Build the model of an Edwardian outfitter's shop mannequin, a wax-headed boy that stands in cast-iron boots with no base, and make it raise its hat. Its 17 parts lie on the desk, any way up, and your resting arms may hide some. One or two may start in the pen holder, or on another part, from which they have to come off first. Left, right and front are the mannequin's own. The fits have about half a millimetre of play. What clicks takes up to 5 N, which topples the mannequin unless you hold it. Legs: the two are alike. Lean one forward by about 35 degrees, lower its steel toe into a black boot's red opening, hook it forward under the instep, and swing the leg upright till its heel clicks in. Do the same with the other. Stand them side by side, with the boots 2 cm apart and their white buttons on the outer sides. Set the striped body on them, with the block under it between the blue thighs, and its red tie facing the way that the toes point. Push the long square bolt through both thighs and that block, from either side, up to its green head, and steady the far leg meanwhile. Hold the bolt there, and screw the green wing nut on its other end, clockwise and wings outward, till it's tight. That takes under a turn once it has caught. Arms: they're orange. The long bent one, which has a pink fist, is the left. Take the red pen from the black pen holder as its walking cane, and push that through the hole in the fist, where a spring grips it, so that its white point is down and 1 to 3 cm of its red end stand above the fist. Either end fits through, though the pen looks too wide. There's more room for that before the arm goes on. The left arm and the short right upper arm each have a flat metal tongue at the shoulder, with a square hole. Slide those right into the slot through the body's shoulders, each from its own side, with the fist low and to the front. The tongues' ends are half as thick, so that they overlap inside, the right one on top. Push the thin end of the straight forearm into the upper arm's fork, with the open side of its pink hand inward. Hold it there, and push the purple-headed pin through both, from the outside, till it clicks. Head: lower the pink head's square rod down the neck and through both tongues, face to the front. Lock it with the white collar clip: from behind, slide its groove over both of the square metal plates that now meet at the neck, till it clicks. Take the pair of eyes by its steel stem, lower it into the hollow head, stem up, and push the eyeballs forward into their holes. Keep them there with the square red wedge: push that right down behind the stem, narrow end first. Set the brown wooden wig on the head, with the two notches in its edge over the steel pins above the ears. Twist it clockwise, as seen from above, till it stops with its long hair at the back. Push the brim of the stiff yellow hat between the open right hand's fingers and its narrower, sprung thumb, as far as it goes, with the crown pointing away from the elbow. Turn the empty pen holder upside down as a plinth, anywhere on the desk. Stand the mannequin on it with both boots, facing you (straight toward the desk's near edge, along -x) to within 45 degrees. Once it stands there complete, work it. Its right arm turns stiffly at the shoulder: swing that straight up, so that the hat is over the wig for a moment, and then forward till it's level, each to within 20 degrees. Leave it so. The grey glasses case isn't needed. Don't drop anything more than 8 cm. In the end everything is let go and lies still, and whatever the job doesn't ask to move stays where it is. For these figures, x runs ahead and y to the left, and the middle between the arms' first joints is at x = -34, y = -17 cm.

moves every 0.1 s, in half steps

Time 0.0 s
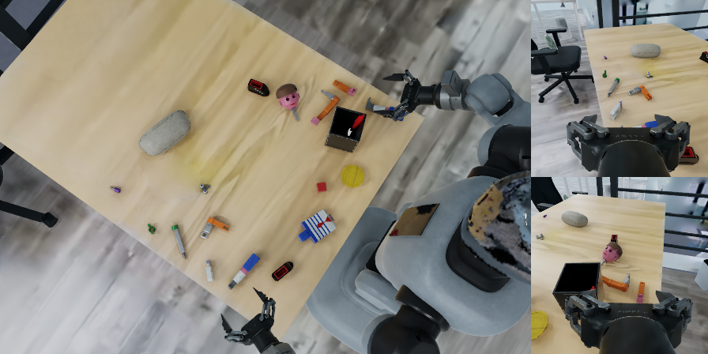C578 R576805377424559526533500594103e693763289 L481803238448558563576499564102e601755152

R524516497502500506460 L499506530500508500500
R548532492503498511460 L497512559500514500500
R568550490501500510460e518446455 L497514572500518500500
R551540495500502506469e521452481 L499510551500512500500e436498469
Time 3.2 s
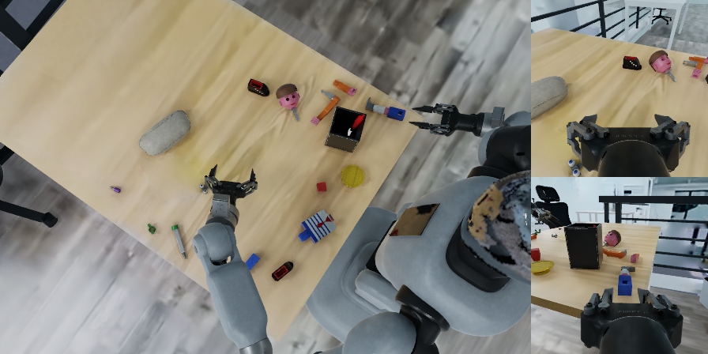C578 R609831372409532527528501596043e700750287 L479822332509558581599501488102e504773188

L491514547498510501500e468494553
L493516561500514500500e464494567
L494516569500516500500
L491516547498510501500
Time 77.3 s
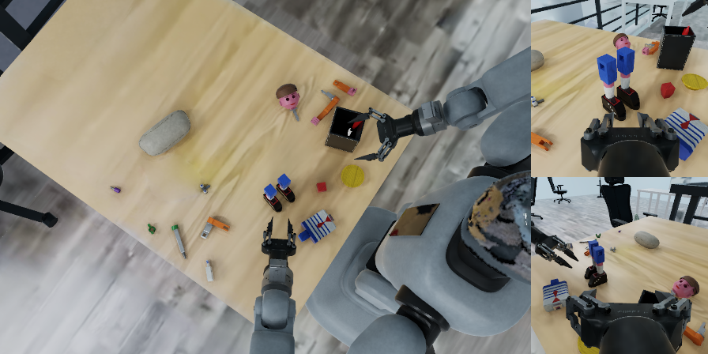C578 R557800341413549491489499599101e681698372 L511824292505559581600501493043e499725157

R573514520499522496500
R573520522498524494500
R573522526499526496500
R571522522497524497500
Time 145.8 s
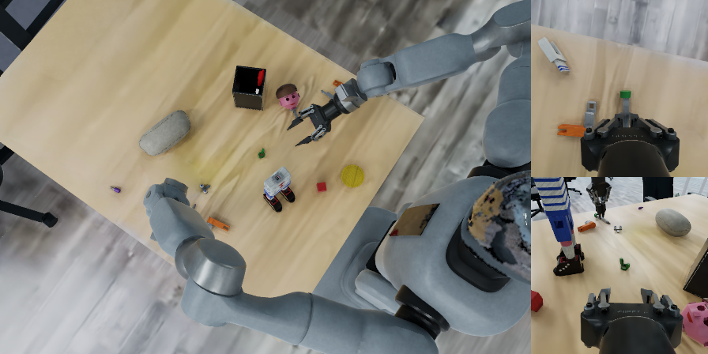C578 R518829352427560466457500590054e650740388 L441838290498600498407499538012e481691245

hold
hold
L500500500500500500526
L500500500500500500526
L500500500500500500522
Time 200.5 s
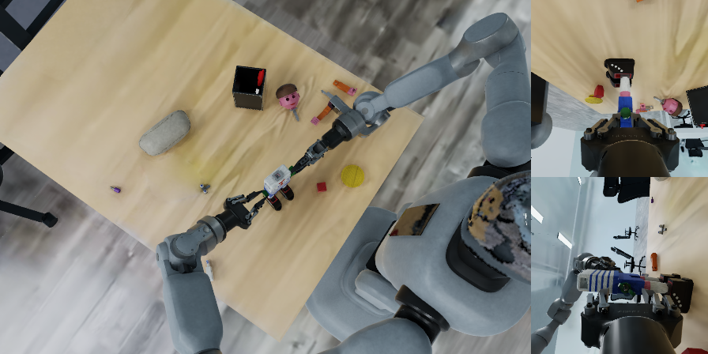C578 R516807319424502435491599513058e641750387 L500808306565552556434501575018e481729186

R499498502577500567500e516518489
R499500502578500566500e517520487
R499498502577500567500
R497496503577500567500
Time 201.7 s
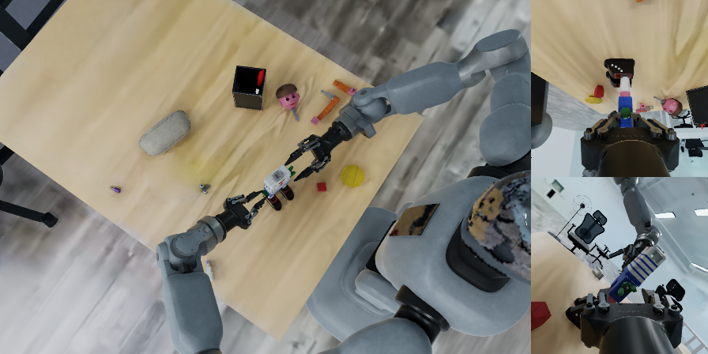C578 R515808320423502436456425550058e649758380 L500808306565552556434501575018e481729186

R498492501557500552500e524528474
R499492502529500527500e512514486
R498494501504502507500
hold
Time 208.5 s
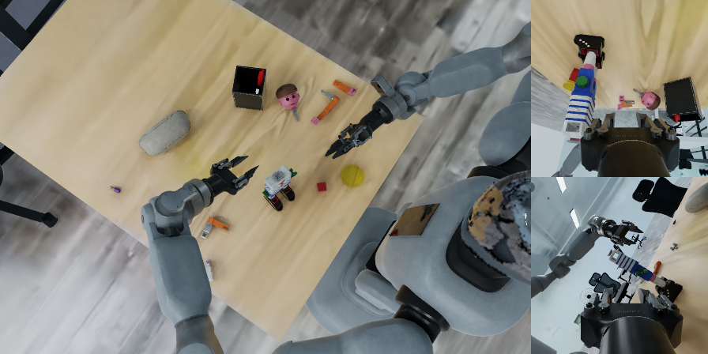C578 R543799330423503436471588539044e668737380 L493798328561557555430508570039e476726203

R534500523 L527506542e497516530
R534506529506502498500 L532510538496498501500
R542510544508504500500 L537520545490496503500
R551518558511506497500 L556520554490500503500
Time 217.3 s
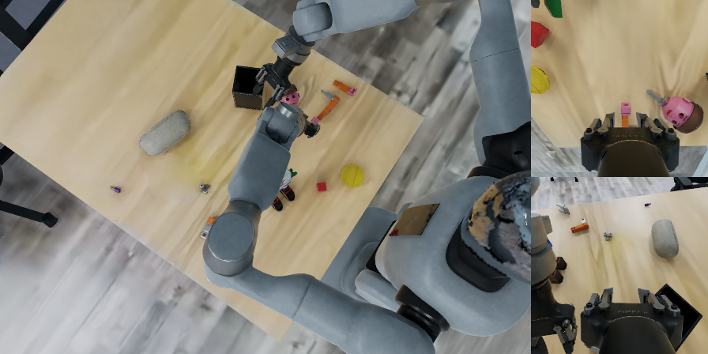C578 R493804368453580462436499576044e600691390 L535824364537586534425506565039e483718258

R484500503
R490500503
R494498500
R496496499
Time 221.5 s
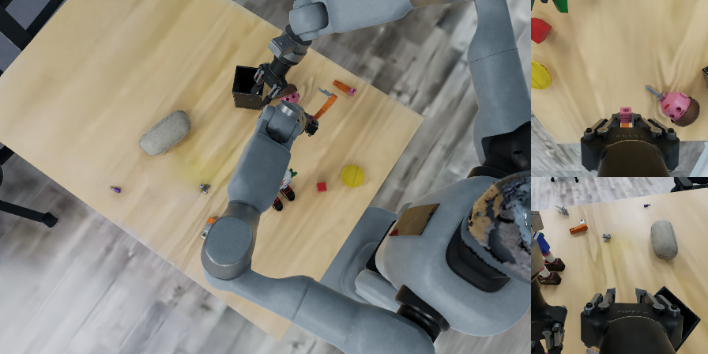C578 R491804368453579461435499576035e599691390 L535820364536586536424505565020e482717256

L490462480
L479454467
L466442462e483438459
L482458476e493446477
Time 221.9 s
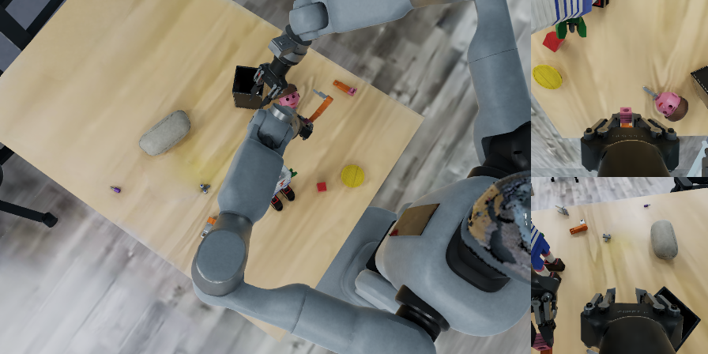C578 R491804368453579461435499576035e599691390 L530811358536586536424505565020e479710249

L502464485509512503490
L514458485518520505490
L517450488525524507490
L524454491527528506490
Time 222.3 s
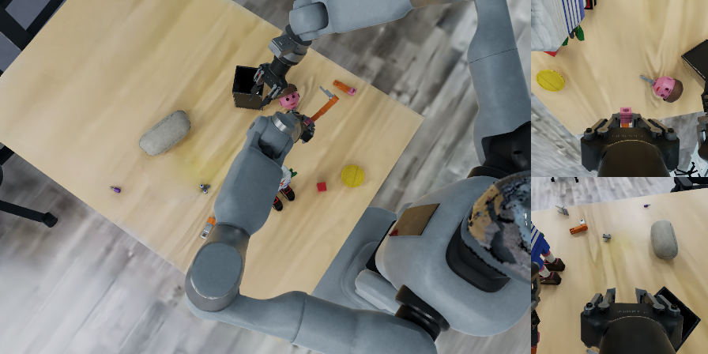C578 R491804368453579461435499576035e599691390 L532802356538582543434492575020e478704243

L524456491527530506490
L520454492525530507490
L516450491525528507490
L512448492527528506490
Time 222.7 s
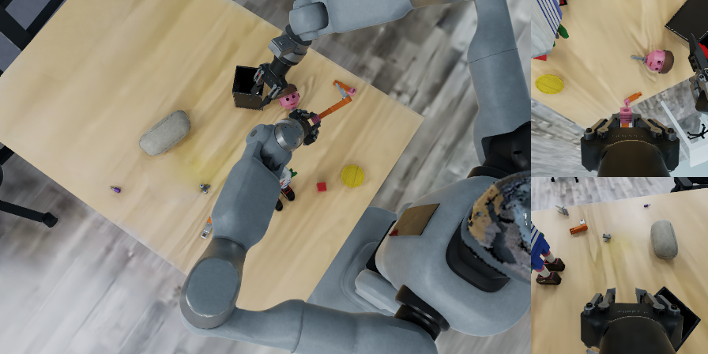C578 R491804368453579461435499576035e599691390 L536792355543575550452473583020e476701236

L507446488526530505490
L502442487525530505490
L492436486526528503490
L487430485525528501490
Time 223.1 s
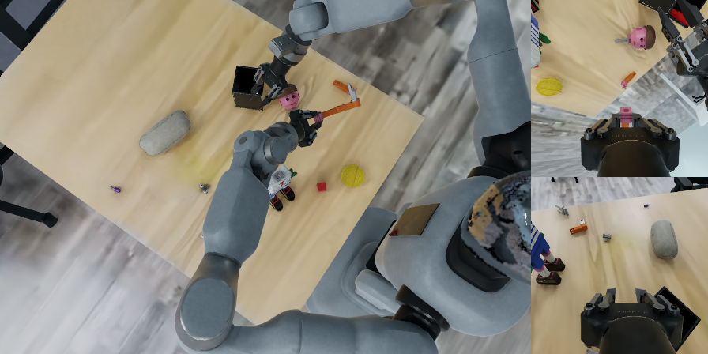C578 R491804368453579461435499576035e599691390 L536780352553567552471456585020e475699228

L487456491515516502490
L476458490512508498490
L469450480515510493490e494514454
L454440478517510493490e496516445
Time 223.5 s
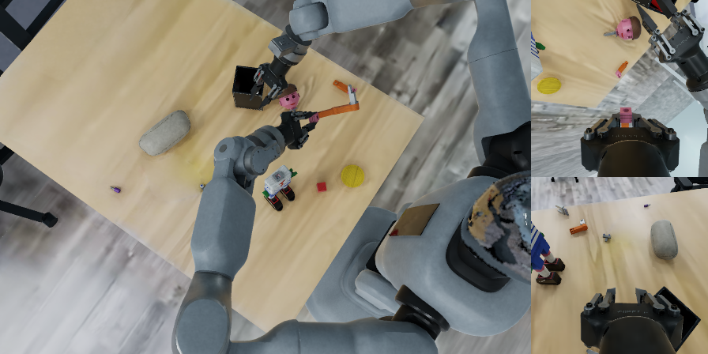C578 R491804368453579461435499576035e599691390 L531770348559560554478448582020e475699220

L469462488510506497490
L460484485505498494490
L447492476505494488490
L425496473504490484490
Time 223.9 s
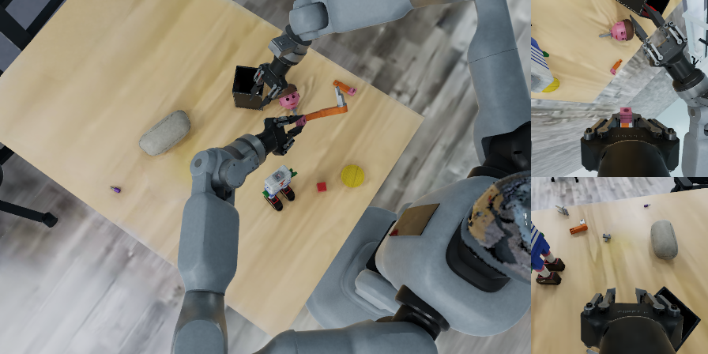C578 R491804368453579461435499576035e599691390 L522766344562553557473446580020e474702212

L453500483502496491490
L460520491500490492490e497536478
L456538492498484486490e498550473
L443552490495480483490
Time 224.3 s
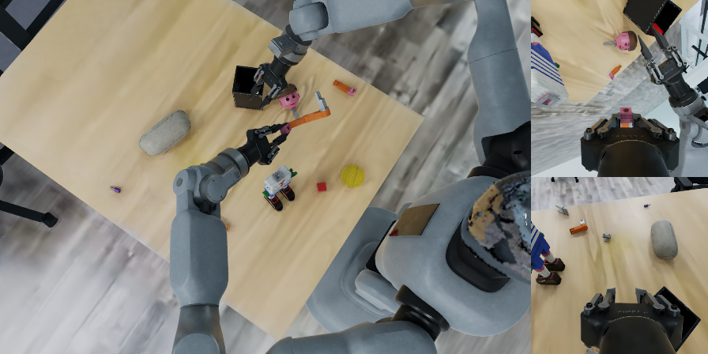C578 R491804368453579461435499576035e599691390 L513772342562549562462450578020e474709207

L446550495494476481490
L450552494494474481490
L466544491494482487490
L469542493492478488490e505534475
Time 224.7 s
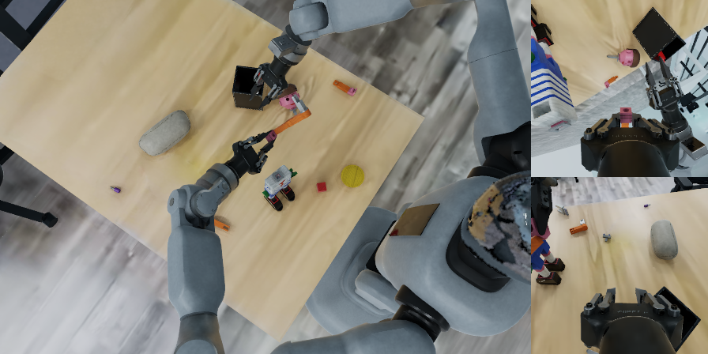C578 R491804368453579461435499576035e599691390 L504781341557544570444458572020e475715202

L463544496491472484490e508536470
L479534492494482487490
L484526494495484491490
L478526496493480490490
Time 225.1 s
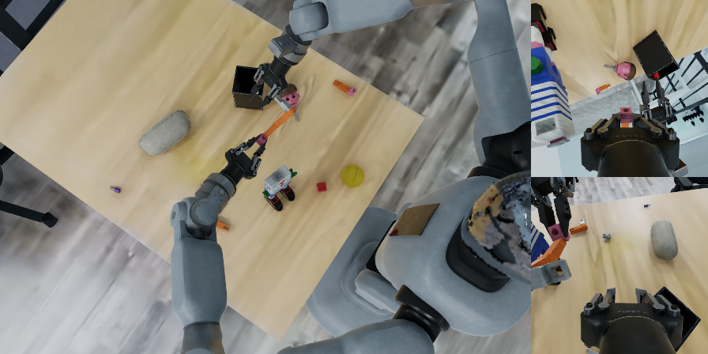C578 R491804368453579461435499576035e599691390 L498788340549543576430467564020e476720198

L481532491490482488490
L492518494496490493490
L492514494496490495490
L492516494496490495490
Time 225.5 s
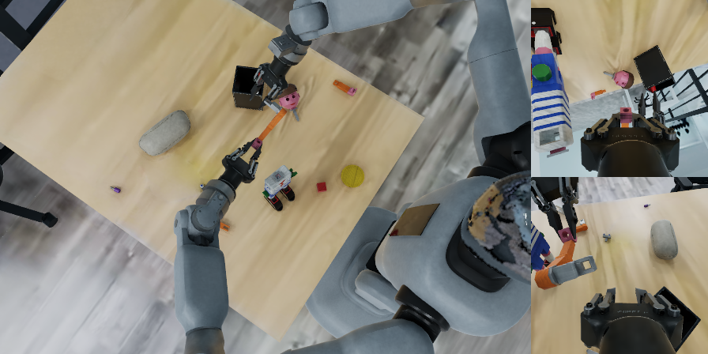C578 R491804368453579461435499576035e599691390 L495792339544544579423473558020e476721196

L492516494496490495490
L494514495496492495490
L495510497497494497490
L495510497497494497490
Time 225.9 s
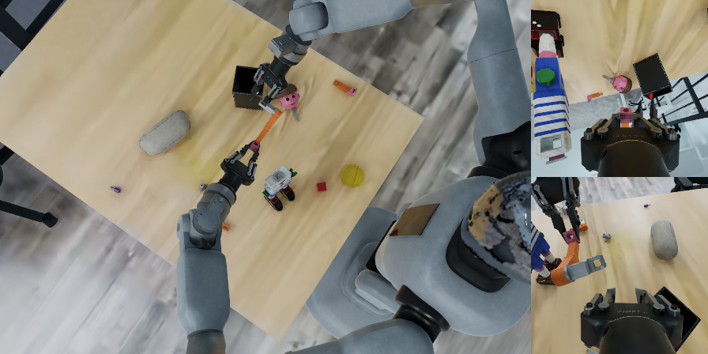C578 R491804368453579461435499576035e599691390 L494795338540545580419477554020e477722195

L494510495497492497490
L494510495497494497490
L499506498
hold
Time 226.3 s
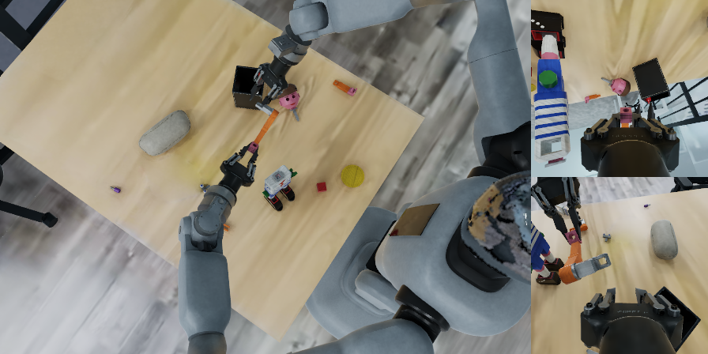C578 R491804368453579461435499576035e599691390 L493796337538545581417479551020e477722194

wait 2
L486520494492486494490
L473538487486472488490
L473544481483468486490
L476542482483468486490
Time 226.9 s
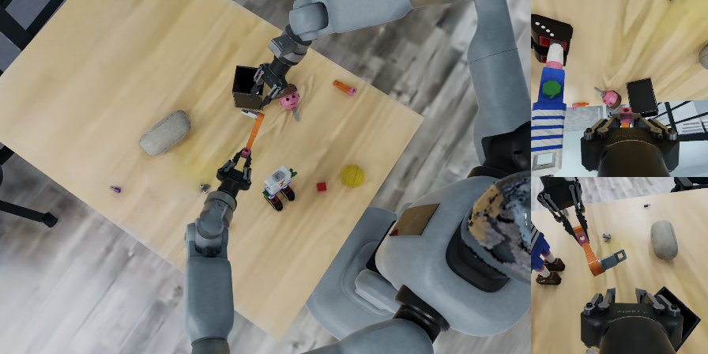C578 R491804368453579461435499576035e599692390 L486804335526551582407491535020e478723191

R498496494492514502500 L476540482484468488490
R497494489484528503500 L478540482484468488490
R504496480480530504500 L478540482484470488490
R504498478480530504500 L478542482484472488490
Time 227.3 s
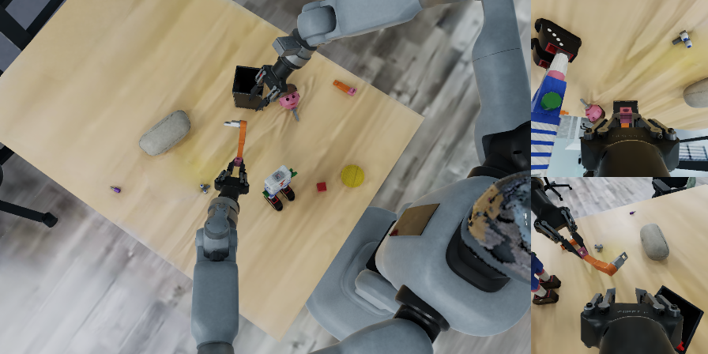C578 R490803367444574463450505587035e604694392 L480813331511560580401502512020e479725190

R504500480480526504500 L475550495490484495490
R503504482484520503500 L479560506e500536521
R502506487486518502500 L474566510e499544525
R503502489490510503500 L475546506
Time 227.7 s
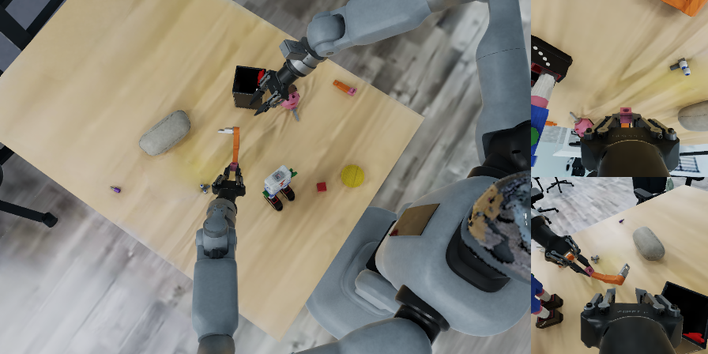C578 R490803364437569464463514592035e609697394 L477825331509562578400504508020e479730193

R503508489487516504500 L485516505
R499510490478526504500 L493498504
R504518484474526504500 L499496504
R502518487475526506500 L499496504
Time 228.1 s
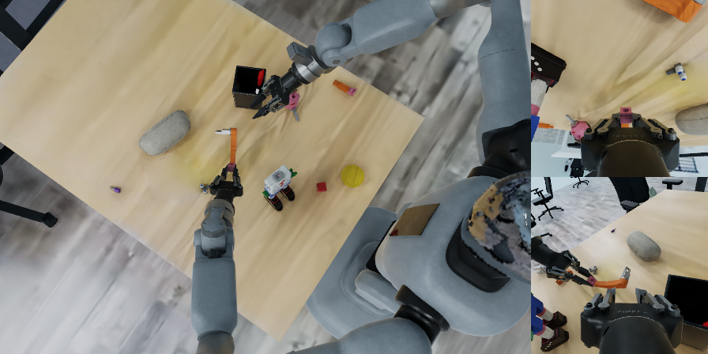C578 R489805362428561466478526594035e613703395 L475826331509562578400504508020e479731194

R503518489475526506500 L499496504
R505518488473526506500 L499496504
R503518491471524507500 L501496504
R503520491471522507500 L501496504
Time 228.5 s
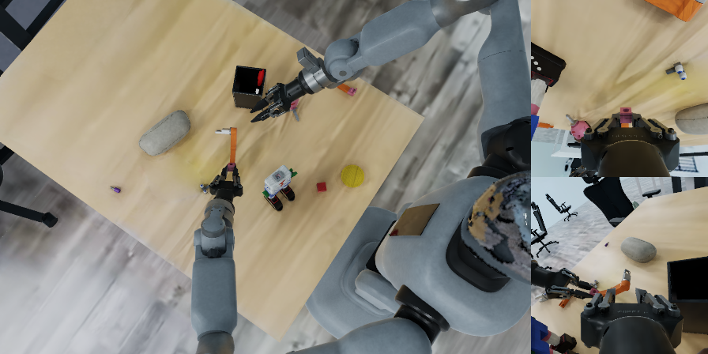C578 R488808361420551469493544590035e617711396 L475826331509562578400504508020e479731194

R502520493471522507500 L501496504
R502520493471522507500 L501496504
R503520495471522507500
R505520494471520507500e487524498
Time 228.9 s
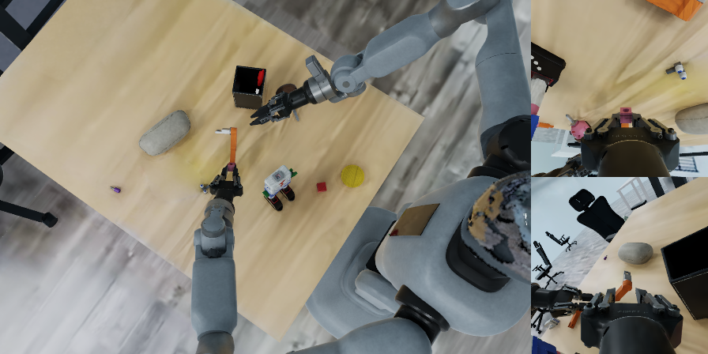C578 R488811359412539473503562578035e618719396 L475826331509562578400504508020e479732194

R503520495469518507500e478520496
R504526493471516507500
R505526494471518507500
R502524493469516507500e481538493
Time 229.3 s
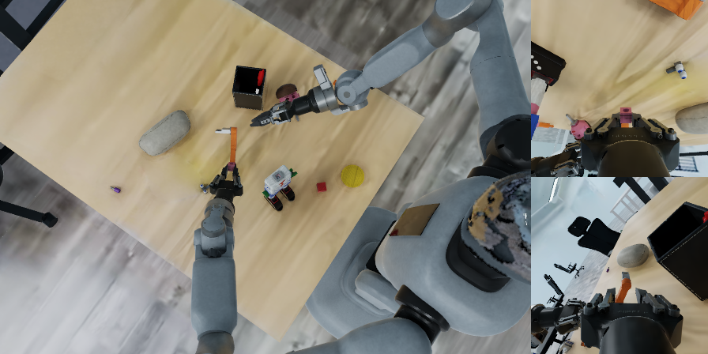C578 R488814358407528477508578561035e615726395 L475826331509562578400504508020e479732194

R500518492467514510500e472536492
R502524493469514509500
R498524494478510504500
R494518493489504503500e464510492
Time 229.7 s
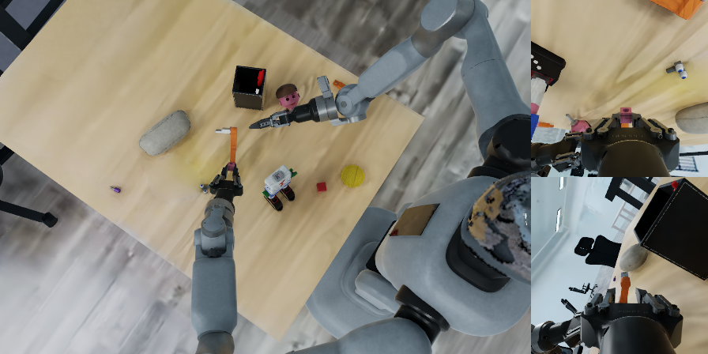C578 R487817357403518481508589545035e609732393 L475826331509562578400504508020e479732194

R489506497492502502500
R491510497494502502500
R489506499492502502500
R492510494494502502500
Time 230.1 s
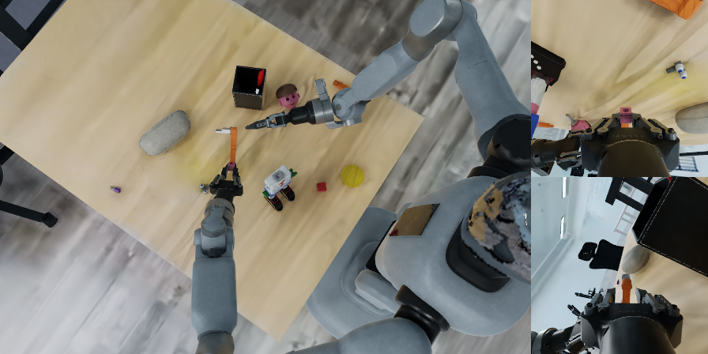C578 R484817356403514482506592540035e603733392 L475826331509562578400504508020e479732194

R496508499
R501506496
hold
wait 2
R485504498
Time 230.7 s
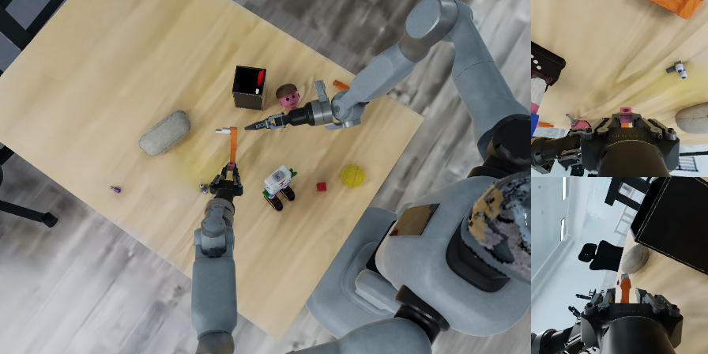C578 R484818356403514483506592539035e601733392 L475826331509562578400504508020e479732194

R472506496
R469506495501498502500
R476504497
R487506500
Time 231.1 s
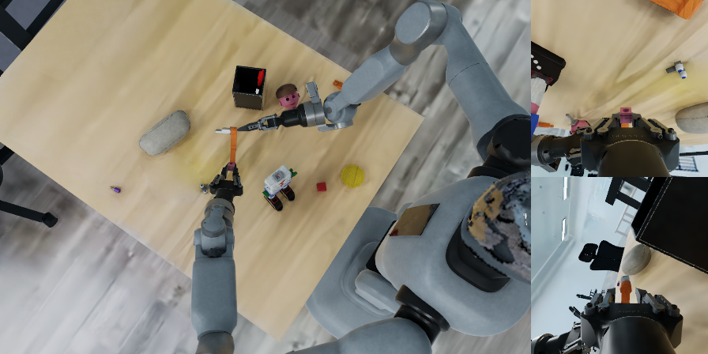C578 R478819355403513482505592539035e596734390 L475826331509562578400504508020e479732194

R489502499
R489502499
R487502498
R487502498
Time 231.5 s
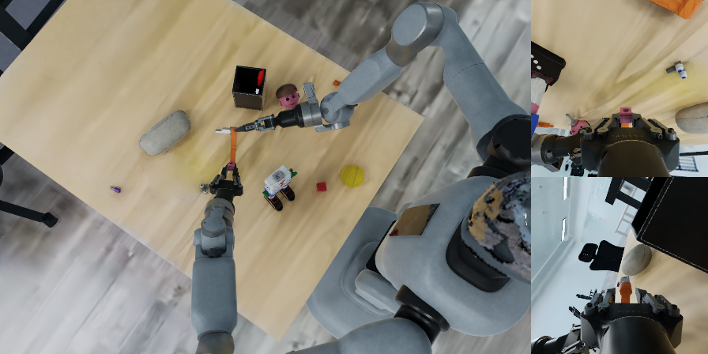C578 R476819355403513482505592539035e594734389 L475826331509562578400504508020e479732194

R487502498
R487504498
R491504498
hold
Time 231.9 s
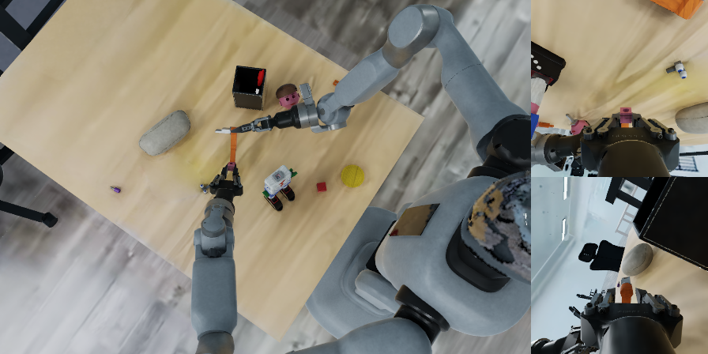C578 R474820354403513482505592539035e592734388 L475826331509562578400504508020e479732194

hold
hold
hold
R500500500498498501465
R500500500498498501465
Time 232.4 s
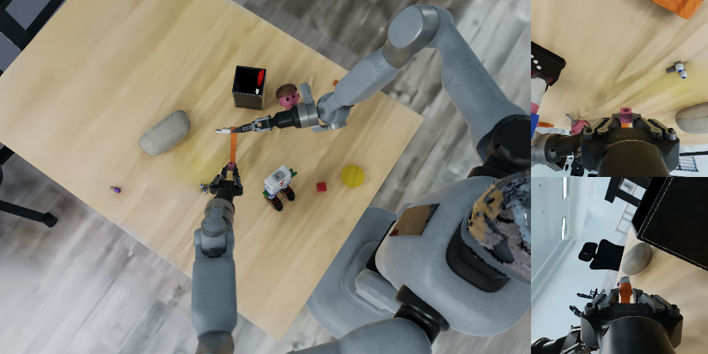C578 R474820354403514481505592539024e592734388 L475826331509562578400504508020e479732194

R501498502500500500477
R500500500500500500478
R500500500500500500478
R501500502500500500478
R500498500
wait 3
L499502498500500500521
L499502498500500500521
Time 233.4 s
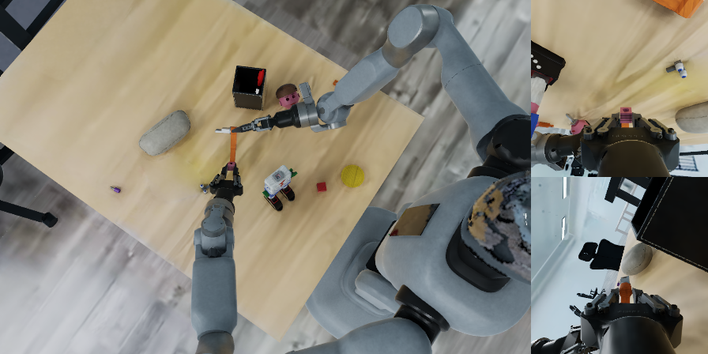C578 R474820355403514481505592539023e592734388 L475826332509562578400504508028e479732194

L500502500500500500518
L499502498500500500505
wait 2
L498502499
L495492485
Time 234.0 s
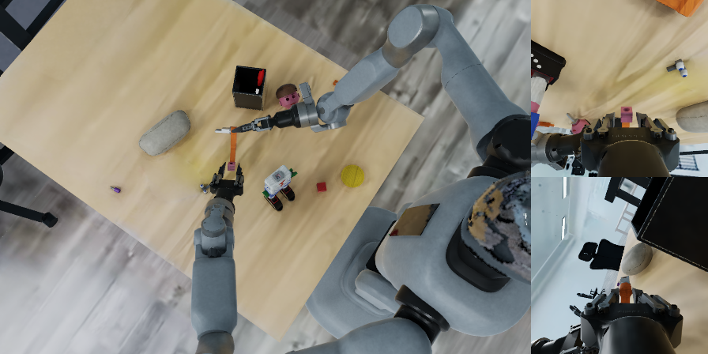C578 R474820354403514481505592539023e592734388 L475825331509561578400504508039e479731193

L496482472
L502466458502502491500
L512458450503504482500
L504468463503502489500
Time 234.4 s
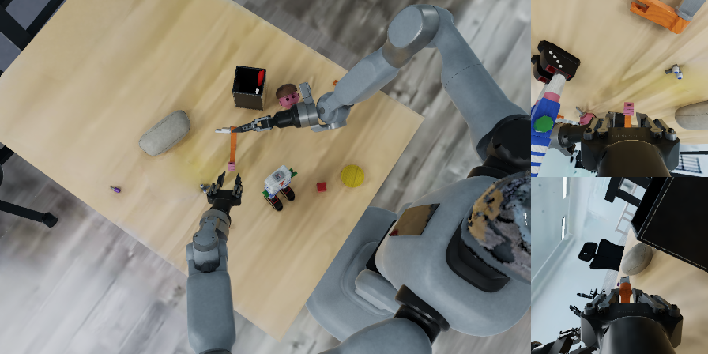C578 R474820354403514481505592539023e592734388 L476819323514560579401511510039e481728185

L514466471503506482500
L531458470505510469500
R523480506 L515462468505506474500
R545460510 L508474472504504480500
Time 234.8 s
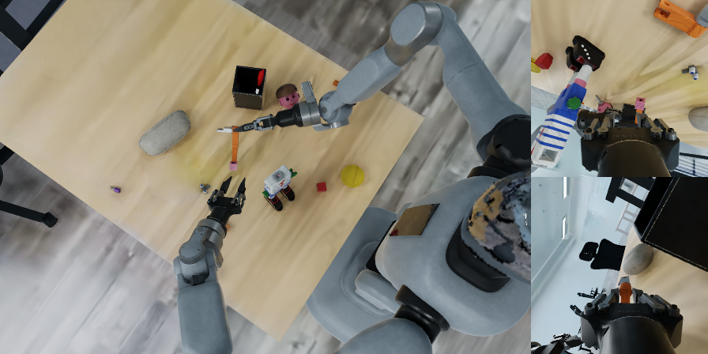C578 R477817355403514481505592539023e594732390 L482811317530552580405528517039e483725180

R554452513e578470529 L513474475504504480500
R537466506e566488520 L506484484502502487500
R541458511503498503490 L511476476502504480500
R554446507510492505490 L526462467505508469500
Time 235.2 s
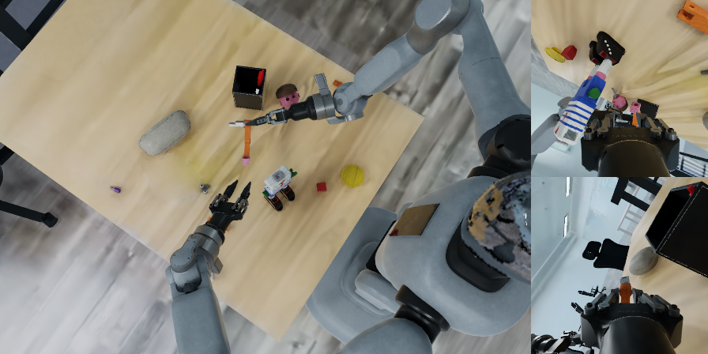C578 R486809357403513479503591541023e606726394 L486805313541544580412541522039e484725177

R553450511519486507490 L521460460505508467500
R540462507526480509490 L523462460505508467500e510512484
R533470507528476510490 L523460460505508467500e510514484
R534472509528476510490 L523460460505508467500
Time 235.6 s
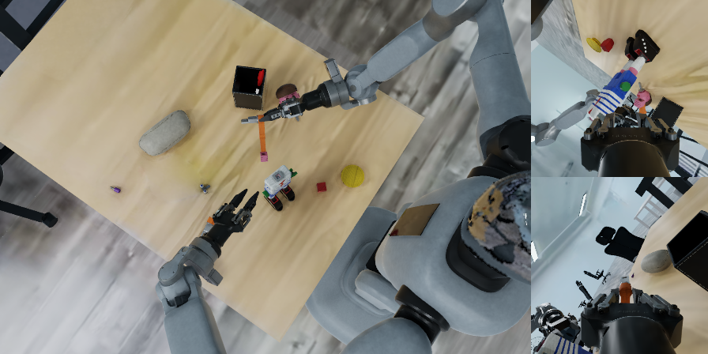C578 R495801357407512466490582556023e613717396 L493795305556528578426560531039e486726175

R534474510530478510490 L529468479506508471500
R535472506531478512490 L536476493505506474500
R536472502529478512490 L525490499500504485500
R535474500528478510490 L508500500
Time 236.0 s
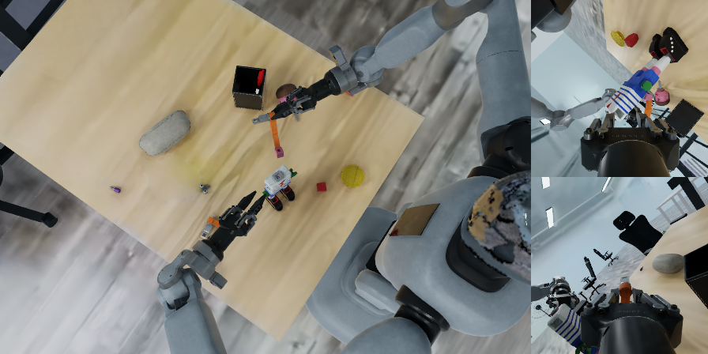C578 R503796356413513453473567569023e616710396 L498791303562518576437569535039e486727175

R536476495530478510490
R536476493531476512490
R535478485529476512490
R535482483529476512490
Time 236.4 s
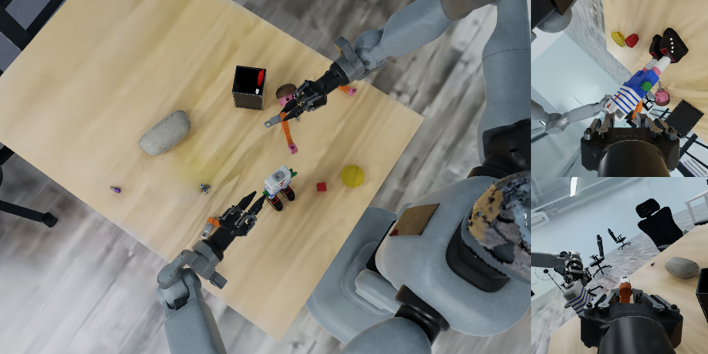C578 R511792354421518441455548575023e618703395 L498791303562518576437569535039e486727175

R535486477528478510490e529480498
R532488474528478510490e535484498
R531486464524480511490
R531486457522480510490
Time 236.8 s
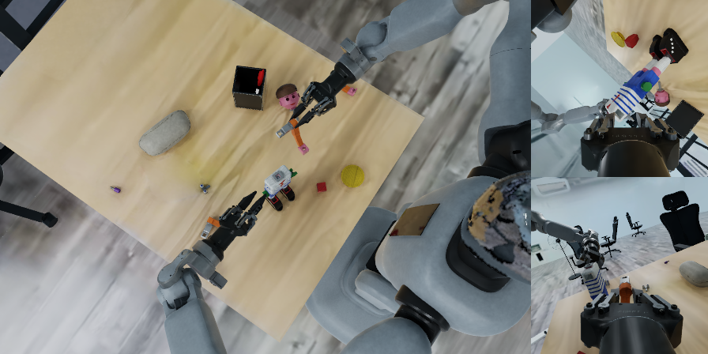C578 R518790347430525433440529574023e624699395 L498791303562518576437569535039e486727175

R540492446512488505490e548496498
R538494447e563512500
R531492451
R523492460
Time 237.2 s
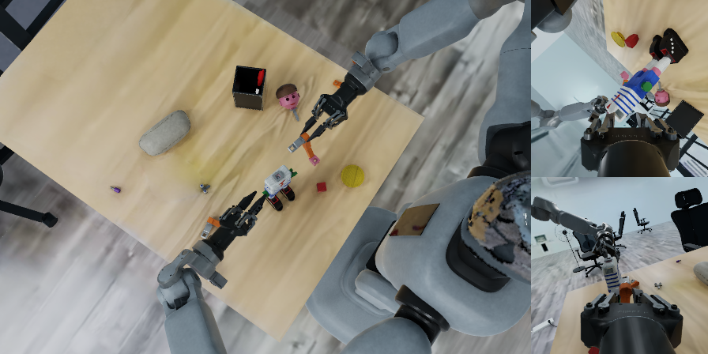C578 R525789338432526432437525573023e632699394 L498791303562518576437569535039e486727175

R519496471
R509500474e529518500
R501498477e525522501
R496494480
